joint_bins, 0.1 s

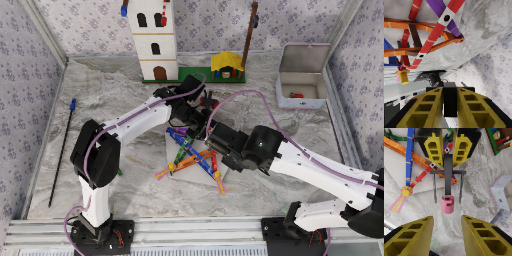R joints 60 75 72 -74 25 3, 188 -123 202, 48 -3 -88, 70 -58 41, 35. L joints -42 112 89 -44 43 -90, 265 -71 147, -22 -71 -67, 70 -59 40, 14. Camera -152 2 953, 49 1 -87, -1 -100 -2

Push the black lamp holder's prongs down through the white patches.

128 128 128 128 128 128 95 128 128 128 128 128 128 0
